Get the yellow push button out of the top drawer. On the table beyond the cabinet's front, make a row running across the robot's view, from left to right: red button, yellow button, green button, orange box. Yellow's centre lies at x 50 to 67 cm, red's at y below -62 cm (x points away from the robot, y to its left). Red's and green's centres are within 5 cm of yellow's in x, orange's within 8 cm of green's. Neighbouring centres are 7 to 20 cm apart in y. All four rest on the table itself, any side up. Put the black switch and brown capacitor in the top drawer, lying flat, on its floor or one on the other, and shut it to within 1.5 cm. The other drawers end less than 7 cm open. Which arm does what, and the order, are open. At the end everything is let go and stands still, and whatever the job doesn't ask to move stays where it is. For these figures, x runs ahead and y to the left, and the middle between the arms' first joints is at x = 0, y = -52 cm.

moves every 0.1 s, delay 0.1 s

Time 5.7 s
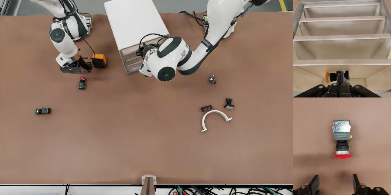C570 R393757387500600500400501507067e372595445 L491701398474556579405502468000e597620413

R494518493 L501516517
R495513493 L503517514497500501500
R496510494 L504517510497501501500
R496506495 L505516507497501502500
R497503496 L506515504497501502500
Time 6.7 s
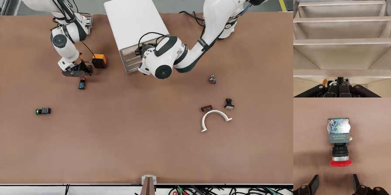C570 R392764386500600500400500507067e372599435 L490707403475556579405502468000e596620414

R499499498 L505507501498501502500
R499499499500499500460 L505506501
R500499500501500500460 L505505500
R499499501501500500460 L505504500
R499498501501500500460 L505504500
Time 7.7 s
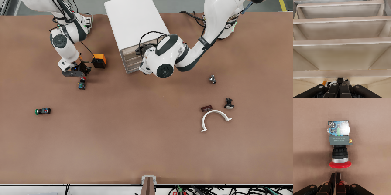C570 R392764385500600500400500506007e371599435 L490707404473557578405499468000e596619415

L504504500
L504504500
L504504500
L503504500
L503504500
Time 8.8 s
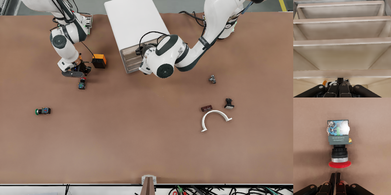C570 R392764386500600502400500507014e371598436 L490708403473557578405499468000e597619415

R496453489498500501540 L515506463498501498500
R492458472498500501534 L518507454494502497500
R489468458498501501521 L519507447491503495500
R487486447498502501509 L519507443487503494500
R487503442 L519508441485503493500
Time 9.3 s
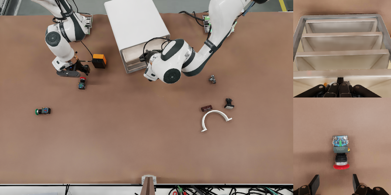C570 R391751378500600500400500507067e370595446 L496708391472563573406498466000e598619414

R487521452 L518508440483503492500
R489536463 L517508440482502491500
R493543477 L515508440481502490500
R496543484 L514508441481501490500
R498537488 L511508445483500491500
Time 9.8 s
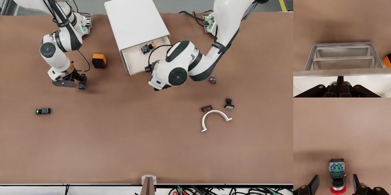C570 R388754365501600501400501508067e369598436 L504709370479579558405497468000e598620413

R498530490 L509508449485499492500
R499523491 L507508456488499493500
R499519492 L504507461491499494500
R499515493 L502507468493499495500
R499512494 L499507472495499495500
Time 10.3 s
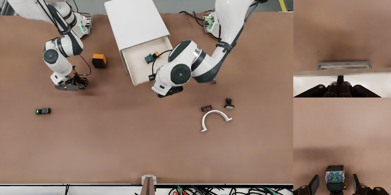C570 R388761364501600502400501508067e368602428 L510710356484588544405498469000e598620413

R499511494 L497506475497499496500
R499510494 L496506478497499497500
R499510494 L495506482498499497500
R499510494 L493506486499499497500
R499509495499501501460 L493506488
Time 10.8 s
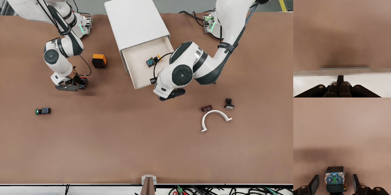C570 R388762363500600501400500508067e369602427 L512710351485590541405498469000e597621413

R500507497499500500460 L492506489
R500503497500500500460 L492506490
R500500498500500500460 L492506490
R500498499500500500471 L492506490
R499498501500500500470 L492506490
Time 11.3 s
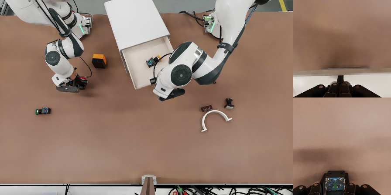C570 R388764362500600500400500508037e369604424 L512710351486590540405499469000e597621412

R499498501500500500470 L492506490
R499498501 L492506490
R499498501 L492506490
R499498501 L492506490
R499498501 L492506490
R499498501 L492506490
R499498501 L492506490
R499498501 L492506490
R499498502 L492506490
R499498501 L492506490
R499498501 L492506490
R499486501 L492496491
R500475502 L491486493499500498500
R504458495 L496471494497501498500
R507444489 L500457496496502499500
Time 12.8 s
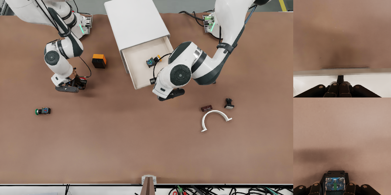C570 R388762361500600500400500509037e368603426 L512710351487591540405499470000e597621412

R518450468500498500490 L516460494495503499500
R527462450500496499490 L532468494494505499500
R537481433501494498490 L553487492493507499500
R544497423503493498490 L570505491493508499500
R546510419504493498490 L579517490492508499540
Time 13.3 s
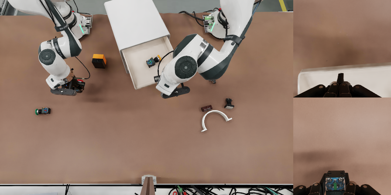C570 R393745347498600497400499506037e369601431 L520704348490593535403499476000e600616416

R546520418504492499490 L582522491491509499540
R538531431504494499490 L581522492490509500540
R530539443503495499490 L579520493489510500540
R520542463503496500490 L578518493488510500540
R513541477502497501490 L577517493488511499535
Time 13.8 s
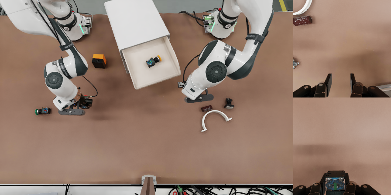C570 R406749322500600499400500501037e372612414 L551717343495596527401498488046e610608421

R509534488502497501490 L576517492488511499522
R508527493 L575518491488511499509
R508520494 L575518490488510500500
R507517494 L575519488489510500500
R507515494 L575518487490509500500
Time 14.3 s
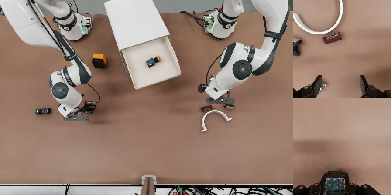C570 R406759319500600501400500500037e373620406 L582729339498599514400498503075e618603427

R507514494 L574518486490509499500
R508513494 L568516485491508499500
R508513494 L563515485492507499500
R508512494 L550510486493505500500
R508512494 L539508486494504500500
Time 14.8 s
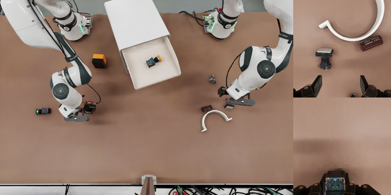C570 R406760319500600501400500499037e373621406 L611740336500600505401499513075e625602427

R507512494 L527505486496503500500
R507512494 L518503485497502500500
R507512494499498500520 L511502485497502500500
R507512494499498500520 L508501484497501499500
R508511494499498500520 L504499486
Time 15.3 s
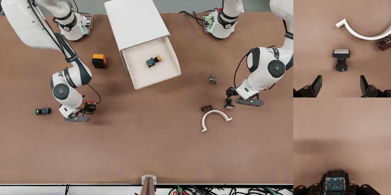C570 R406761319500600501400500499039e373621405 L622743336500600502401500516075e628603426

R507510494499498500515 L502498486
R507510495 L500497487
R507510495 L500496487
R507510496 L500496487
R505508497 L500496487
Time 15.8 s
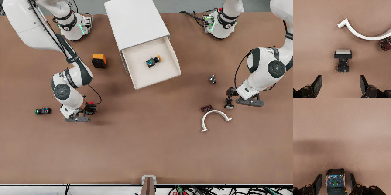C570 R407763319500600500400500499057e374622405 L623744335500600501401500517075e628603426

R502504498 L499496488
L499497490
R498498499 L499498492
R499497500 L498500495
R500497502 L498501498
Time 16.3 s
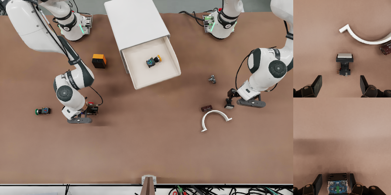C570 R408765317500600500400500498057e375624403 L624743332501600499402501517075e628603426

R500498503 L498501500
R500498503 L498500502
R500498503 L499499502
R500498503 L500499502
R500498503 L500498502
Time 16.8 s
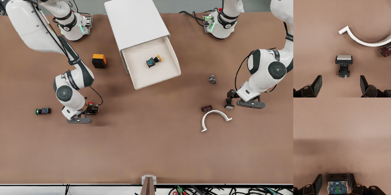C570 R408765317500600500400500498057e375624403 L623743332501600499401501517075e628604425

R500498503 L501498502
R500498503 L500498502
R500498503 L500499501
R500498503
R500498503
R500487503501502500500 L498506497
R500476503501503500500 L496514493
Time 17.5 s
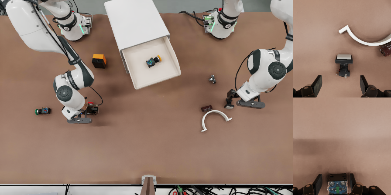C570 R408764317500600500400500498057e375623404 L623743332501600500401501516075e628604424

R502454504501507500500 L495526490
R505435507501510500500 L494538486
R517422515501515499511 L494543486
R527416523501518499511 L495544487
R540421532501520499510 L496539490
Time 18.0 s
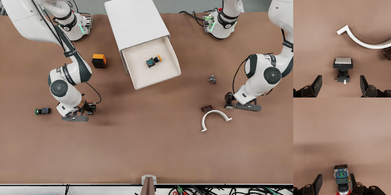C570 R411746317499600499400499506062e375615411 L622751331501600501401501516075e628608419

R550429538501521500500 L497532491
R557437541502523500500 L498524492
R559441541502524499500 L499519493
R559443539501524499500 L499515493
R558443536501525498500 L500513494
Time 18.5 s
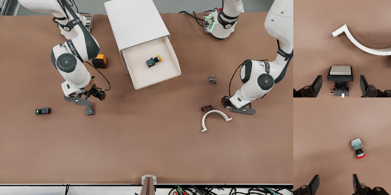C570 R430719330498600499405499530067e378604427 L621761330500600502401500516075e629613413

R561445536501526498500 L500510494
R564447535501526498500 L500508494
R569452536502526498500 L501506494
R573457537502526498500 L501505495
R576465538502526498500 L501505496
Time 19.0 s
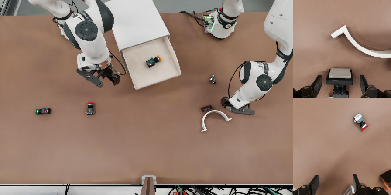C570 R452699345498600498418500558067e382599437 L621763329500600501401500516075e629614411

R578470538502525498500 L501504498
R579477538502523499500 L500502499500500500460
R581483537502522499500 L500500499500500501460
R581492533502520499500 L501498499500500501460
R580498529502518500500 L501498500500500501460
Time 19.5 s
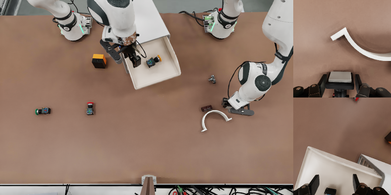C570 R480687364500600499438501578067e388600440 L621764328501600500401501517053e628615410

R568503520502514501500 L501498501500500501461
R558504512501511501500 L500499502500500501461
R544504504501508501500 L500499502500500501461
R534503499500507501500 L500499502
R526502496500505502500 L500499502
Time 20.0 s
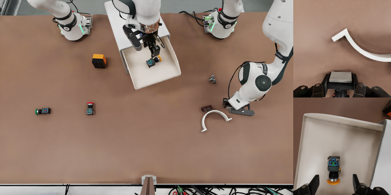C570 R501686376501600501449500586067e396605438 L621764328501600500401501516048e628615410

R521502495500504502500 L499499502
R517503494500504502500 L498499502
R513504493499503501500 L497499502
R511504492499503501500 L497499502
R509504493499503501500 L498499502
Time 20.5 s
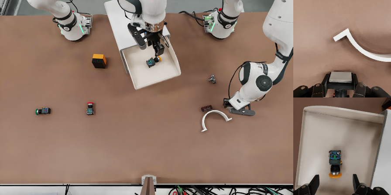C570 R505686377501600502450499587067e400607436 L622764328500600500401500516048e628615410

R509504493499503501500 L499499502
R509504493499503501500 L500499502
R509503493 L500499502
R508501495 L500498501
R505499496 L500498501
